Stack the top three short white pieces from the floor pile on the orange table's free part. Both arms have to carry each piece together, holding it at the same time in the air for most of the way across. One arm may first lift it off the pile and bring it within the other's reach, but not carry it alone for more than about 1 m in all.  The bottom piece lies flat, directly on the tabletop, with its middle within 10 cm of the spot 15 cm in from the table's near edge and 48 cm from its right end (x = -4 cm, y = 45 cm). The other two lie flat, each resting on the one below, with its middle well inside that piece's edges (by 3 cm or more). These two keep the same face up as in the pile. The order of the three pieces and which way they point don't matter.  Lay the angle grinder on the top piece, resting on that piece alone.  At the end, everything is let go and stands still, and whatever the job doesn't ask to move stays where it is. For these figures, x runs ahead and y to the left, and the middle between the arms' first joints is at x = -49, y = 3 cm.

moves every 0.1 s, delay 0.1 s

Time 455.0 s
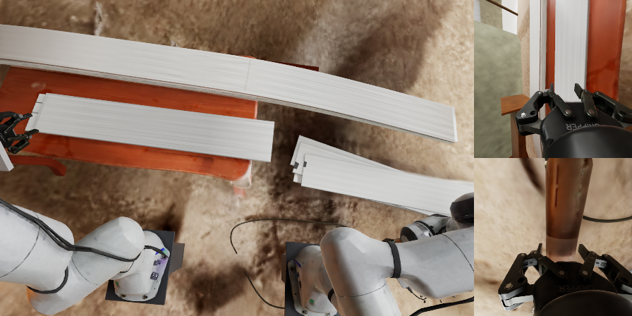C573 R679815230500600500451500587088e650649249 L328703344536560571492578438055e390585266

R502500500500500500460
R501500500500500500460
R500500502501500500460
R500500502501500500460
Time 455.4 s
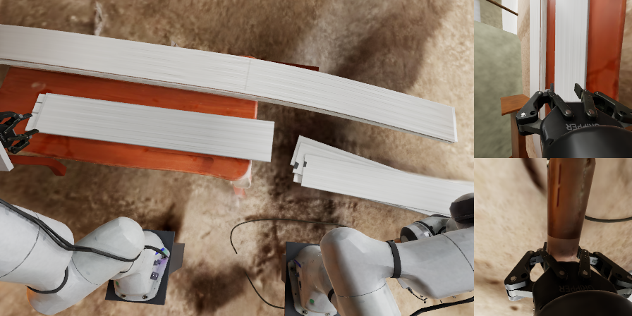C573 R679815229500600499452501587066e650649249 L328703344536560571492578438055e390585266

R500500502501500500460
R500500502
R500500502
R500500502
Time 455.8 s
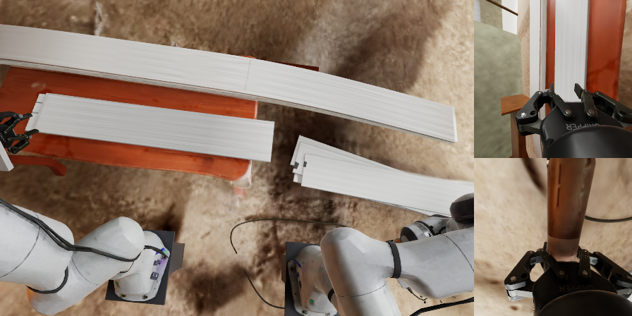C573 R679815229500600499452501587066e650648249 L328703344536560571492578438055e390585266

R500500502
R500500502
R500500502
R500500502
R500500502
R500500502
R500500502
R500500502
R500500502
R499487505
R498474507
R497448514
R495422520
R495391529
R495366536
R493353543501506500490
